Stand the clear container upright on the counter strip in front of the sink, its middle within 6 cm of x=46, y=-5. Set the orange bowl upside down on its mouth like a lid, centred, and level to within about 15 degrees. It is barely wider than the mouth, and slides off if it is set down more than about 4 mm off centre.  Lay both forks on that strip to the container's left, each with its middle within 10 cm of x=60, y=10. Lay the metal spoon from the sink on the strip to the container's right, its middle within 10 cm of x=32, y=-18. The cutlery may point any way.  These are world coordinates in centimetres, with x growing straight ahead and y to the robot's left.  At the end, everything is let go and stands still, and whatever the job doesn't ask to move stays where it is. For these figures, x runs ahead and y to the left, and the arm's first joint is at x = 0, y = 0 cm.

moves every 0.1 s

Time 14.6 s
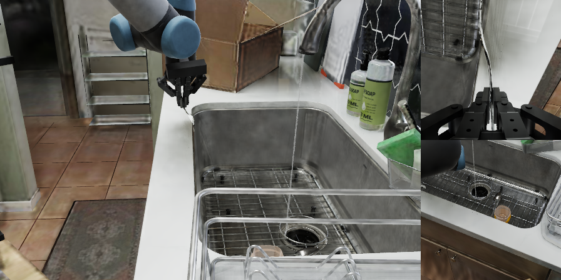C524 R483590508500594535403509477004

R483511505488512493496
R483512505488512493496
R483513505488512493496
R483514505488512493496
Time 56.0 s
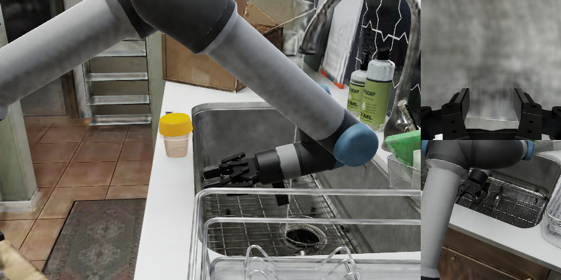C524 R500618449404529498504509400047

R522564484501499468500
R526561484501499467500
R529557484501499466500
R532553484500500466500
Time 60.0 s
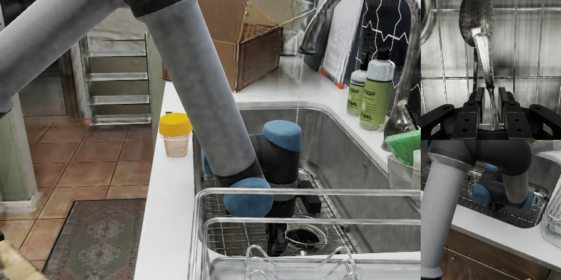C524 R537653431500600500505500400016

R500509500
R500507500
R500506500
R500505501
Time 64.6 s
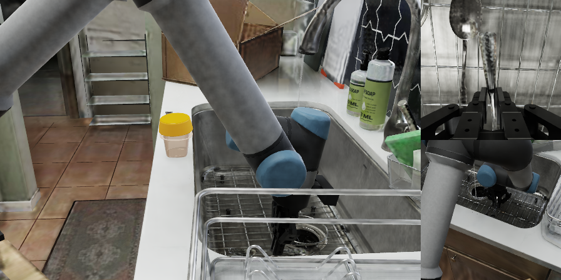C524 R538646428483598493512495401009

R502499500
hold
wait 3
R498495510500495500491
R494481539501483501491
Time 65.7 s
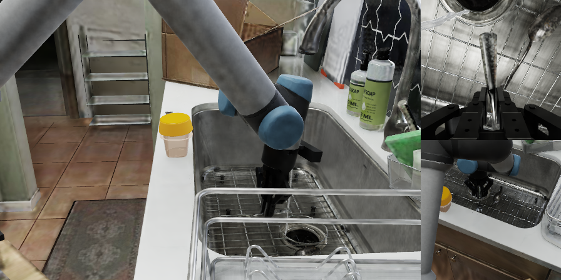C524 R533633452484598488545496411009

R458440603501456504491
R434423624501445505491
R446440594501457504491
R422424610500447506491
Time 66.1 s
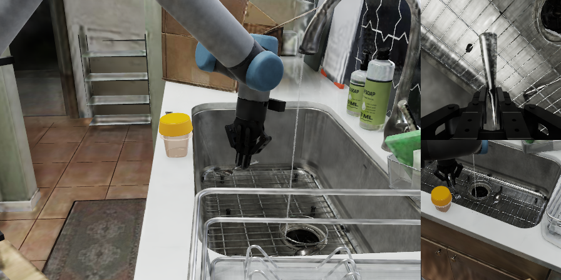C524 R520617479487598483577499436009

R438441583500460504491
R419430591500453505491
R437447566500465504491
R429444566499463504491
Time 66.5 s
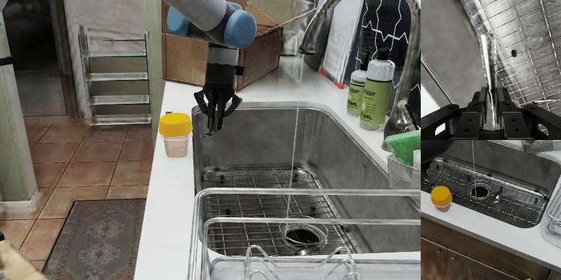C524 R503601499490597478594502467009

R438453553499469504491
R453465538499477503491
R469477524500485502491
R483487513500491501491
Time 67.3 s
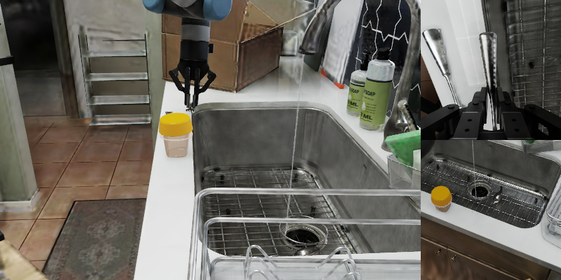C524 R489591510493597476599505491009

hold
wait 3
R496505501503499499491
R493509501507498498491
R489513502510497497491
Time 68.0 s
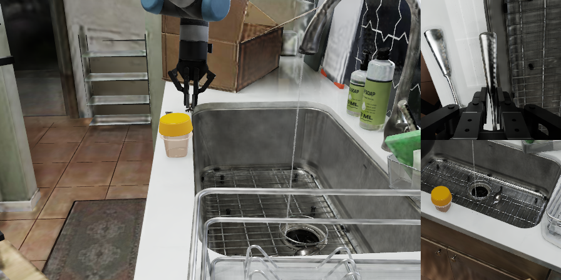C524 R488592510494597478600504492009

R487516503512496496491
R486517503513495496491
R485517503514495495491
R489513502511496497491
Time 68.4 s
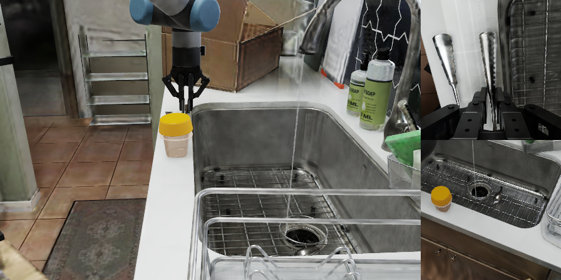C524 R485595511498599488600501496009

R492512501507497498491
R495510500504499499491
R497510500
R499509500
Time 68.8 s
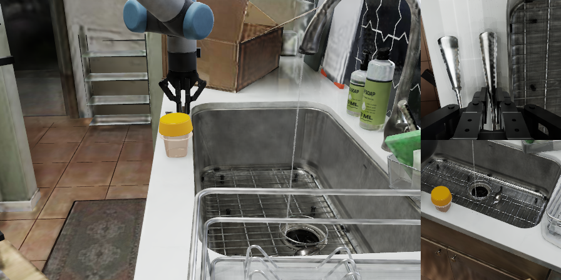C524 R483597511500600492600500498009

R499508499
R499508499
R499508499500500500514
R499508499500500501513
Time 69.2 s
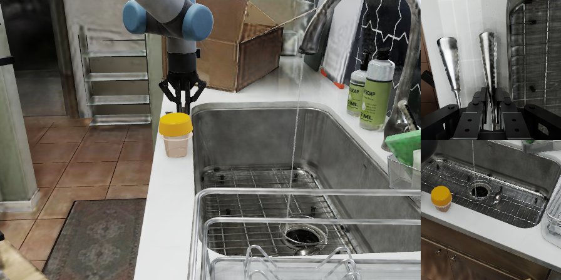C524 R484598511500600493600499498009

R499507499500500501513
R499507499500500501513
R499506499500500501506
R499506498
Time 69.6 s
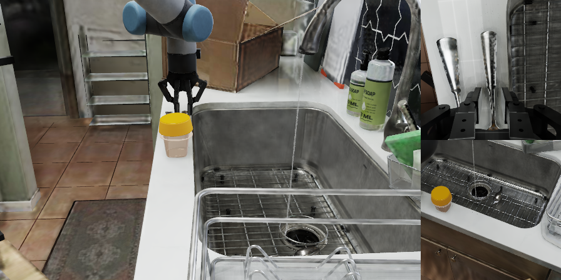C524 R484598512500600493600500498022

R499506498
R499504499
R499503499
hold
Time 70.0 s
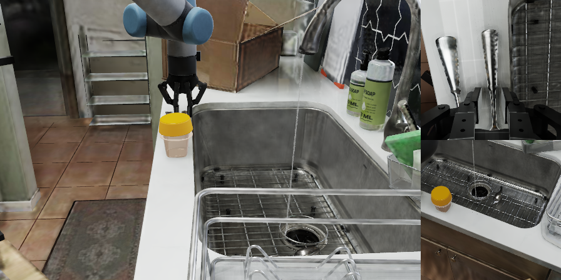C524 R483600511499600493600500498022

hold
hold
R501492500
R501486500
R502483502502507500525
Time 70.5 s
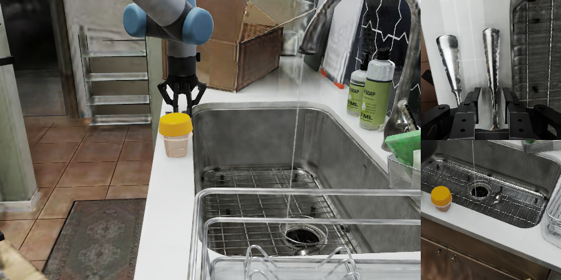C524 R483600511499600493600501498022

R504480504504513499525
R506479506506520499525
R508478508507524499524
R508478508508526499511
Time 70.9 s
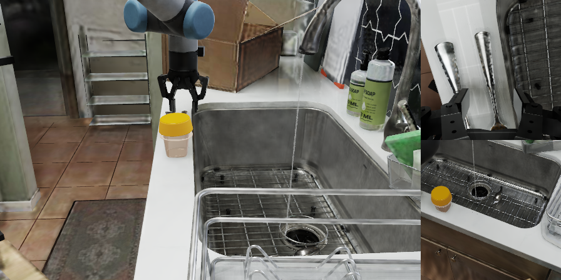C524 R484596512498600497599501484047

R508479508508527500500
R507482506507521500500
R505486504505514500500
R503490503503508499500
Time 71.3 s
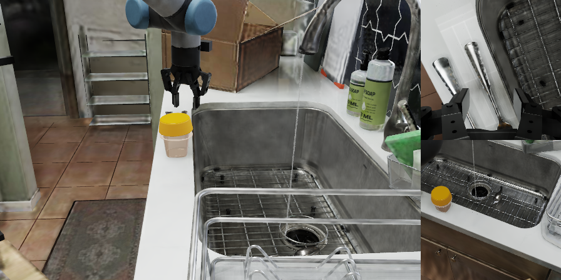C524 R485593513498600502594503466047

R502492502502504499500
R501494502
R501494501
R501495501
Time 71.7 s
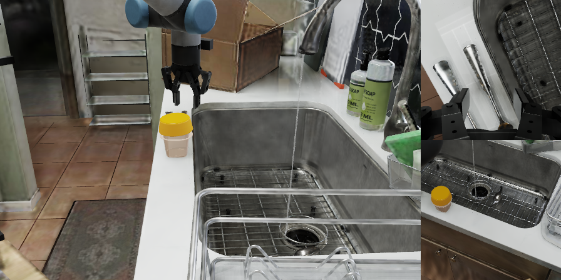C524 R486592513498600503593503464047

R501496500
R500498500
hold
hold
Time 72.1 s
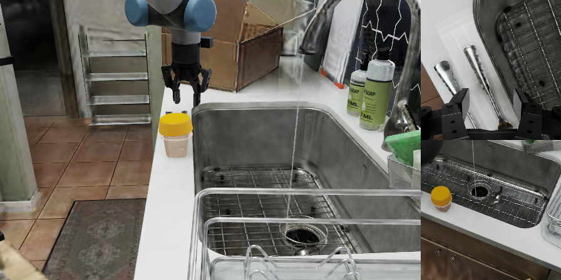C524 R486591514499600504593503464047

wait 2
R511507495500504500500
R540523480500515499500
R580547454500531498500
R621574419501549496500
R606566427500543497500
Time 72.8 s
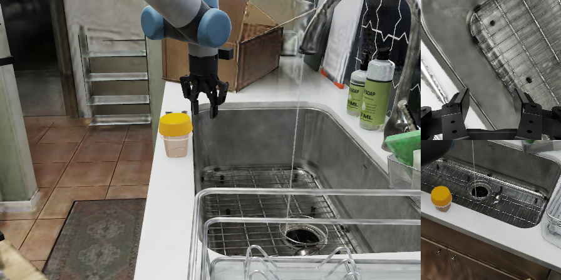C524 R502599505502600505583501445047

R579551441500533497500
R590564417501541497500
R567550434500531498500
R589572396501546496500
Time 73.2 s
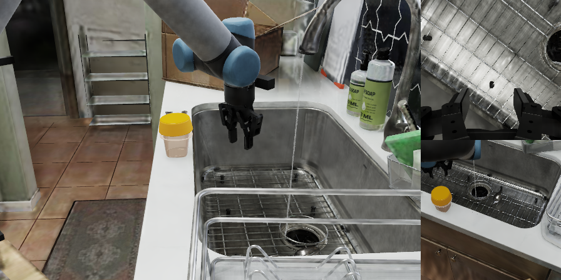C524 R524613488506600504562500422047

R569558415501537497500
R579574383501548496500
R558558408501537497500
R559568387501544497500
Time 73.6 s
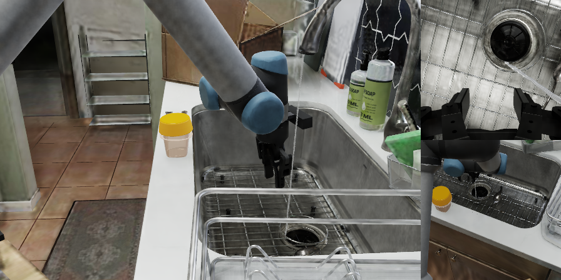C524 R543627465511599503531499405047

R541552413501533498500
R538555406501535498500
R529547419501529498500
R519535440500521499500
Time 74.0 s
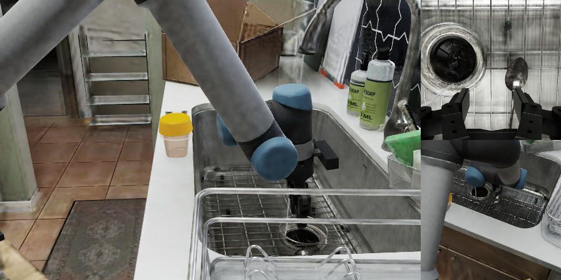C524 R554639444513599500503500400047

R511525461500514499500
R504516478500508500500
R501510489500504500500
R499507494
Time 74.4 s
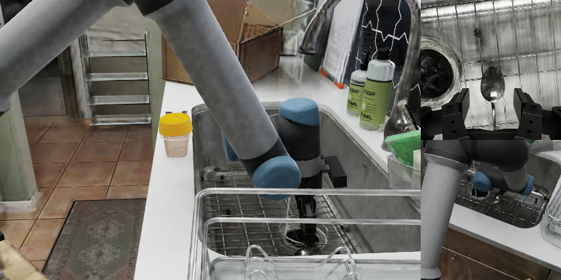C524 R556643437514599499494500400047

R499506497
R498505498
R499504500
R499502500
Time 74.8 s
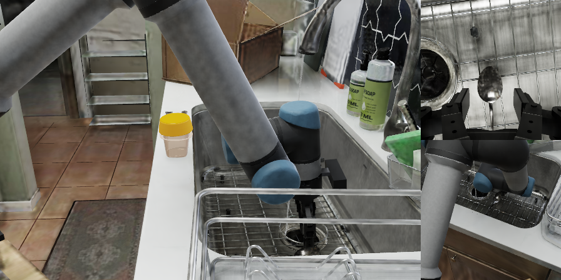C524 R556644436514599499494500400047

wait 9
R501502501
R501506501500499500500
R502510501
R502514501500498500500
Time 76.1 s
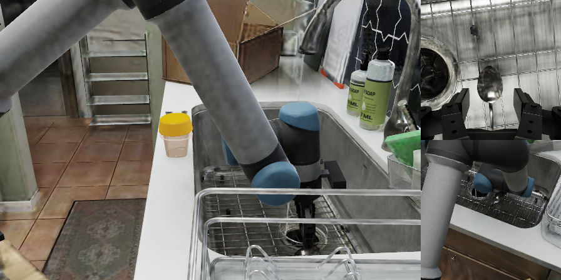C524 R556645436514599499494500400047

R502516501
R502518501
R501516501
R501514501
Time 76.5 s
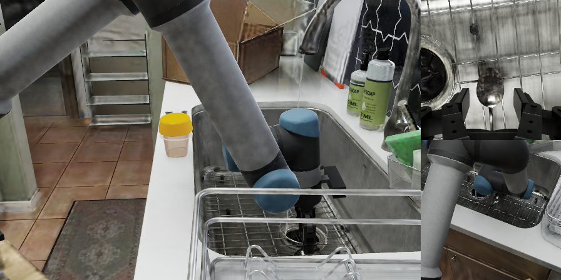C524 R556649436514599499495500400047

R502513501
R502514501
R502514501
R502514501
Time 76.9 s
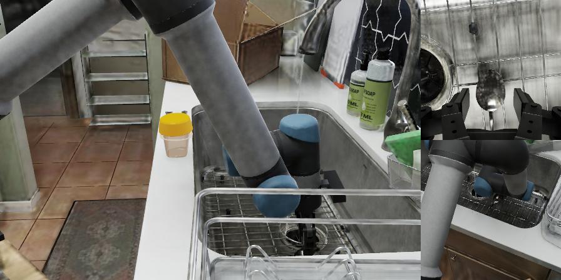C524 R556651436514599499495500400047

R502512501
R501510500
R501508500
R501506500
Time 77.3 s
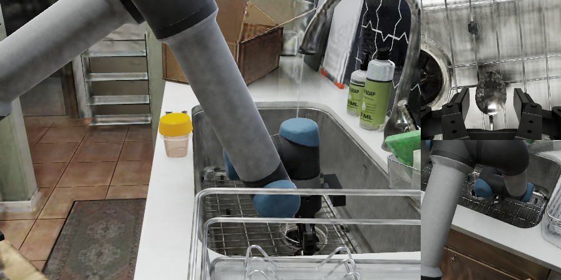C524 R556653436514599499496500400047

R501505500500499500460
R501503500500499500460
R501503500500499500460
R501502500
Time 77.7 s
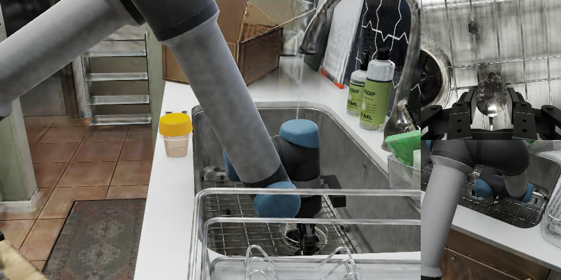C524 R557654437514599499496500400031

R500502500500500500467
R500501500500500500470
R499501500500500500470
R499501500500500500470
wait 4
R500499500500500499490
R501497500500500498490
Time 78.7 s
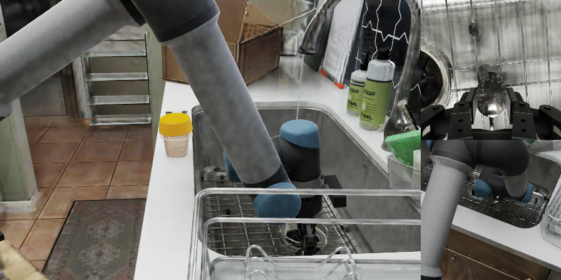C524 R557654437514599499497500400030

R503496500500499497490
R506494500500498496490
R509493500500496495490
R512491501500495494490
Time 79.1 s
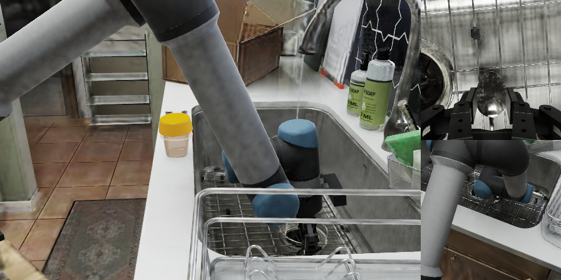C524 R558653437517599500498500400030

R514490501500494494490
R515489501500493494490
R516488500500494494490
R517488500500495493490
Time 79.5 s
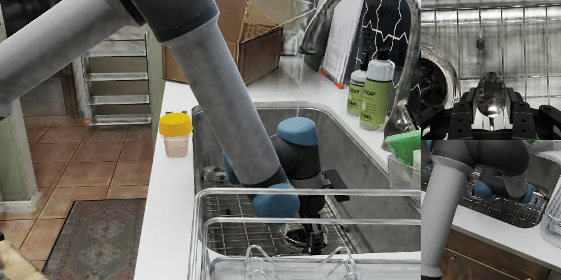C524 R561652437522598501504500400030

R518487500500497493490
R519487500500498493490
R518486500500499494490
R517485500500499495490
